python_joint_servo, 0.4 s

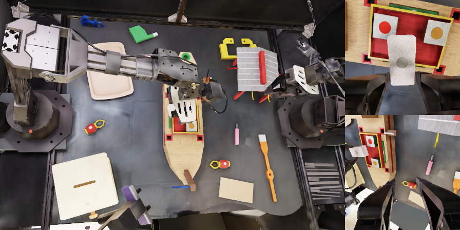R joints -12 -45 44 4 58 80, 28 -225 228, 5 53 -85, -1 -85 -53, 32. L joints 1 16 0 0 74 -8, 10 52 126, 0 0 -100, -99 -15 0, 35. Camera -255 197 861, 31 -18 -93, -4 -98 18
right.servo_j([-0.201, -0.789, 0.772, 0.066, 1.019, 1.398])
right.gripper.move(0.032)
left.servo_j([0.009, 0.280, 0.002, 0.008, 1.299, -0.137])
left.gripper.move(0.035)

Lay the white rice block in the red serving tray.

right.gripper.move(0.033)
left.servo_j([0.002, 0.334, -0.082, 0.008, 1.327, -0.040])
left.gripper.move(0.000)
